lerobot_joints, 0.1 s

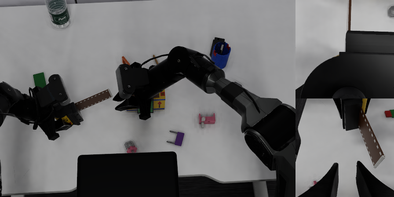R joints 36 110 -82 48 53 -87, 286 61 164, -8 70 -71, 99 12 0, 21. L joints 3 90 -45 -40 47 99, 286 213 95, 19 -47 -87, -94 -35 -1, 49. Camera -193 17 1144, 45 -2 -89, -5 -100 0
{"right_j1.pos": 36.4, "right_j2.pos": 110.0, "right_j3.pos": -82.2, "right_j4.pos": 47.5, "right_j5.pos": 53.5, "right_j6.pos": -86.5, "right_grip.pos": 21, "left_j1.pos": 3.0, "left_j2.pos": 90.4, "left_j3.pos": -45.2, "left_j4.pos": -40.2, "left_j5.pos": 47.3, "left_j6.pos": 99.4, "left_grip.pos": 49}

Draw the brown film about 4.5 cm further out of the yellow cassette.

{"right_j1.pos": 36.5, "right_j2.pos": 110.0, "right_j3.pos": -82.5, "right_j4.pos": 47.6, "right_j5.pos": 53.9, "right_j6.pos": -86.7, "right_grip.pos": 20, "left_j1.pos": 4.5, "left_j2.pos": 90.4, "left_j3.pos": -44.9, "left_j4.pos": -39.5, "left_j5.pos": 51.0, "left_j6.pos": 104.8, "left_grip.pos": 37}
